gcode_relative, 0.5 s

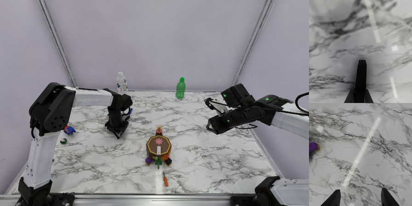R 254 -256 178, 47 24 -85, 47 -88 0, 48. L 324 185 16, -5 1 -100, -33 -94 1, 15. Camera -174 1 659, 77 -1 -64, 0 -100 1

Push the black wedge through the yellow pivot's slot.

T1 G91 G1 X0.0 Y0.0 Z0.0 A0.0 B0.0 C0.0 S48.1
T2 G91 G1 X-0.3 Y0.3 Z10.3 A-0.4 B-3.1 C0.0 S0.0
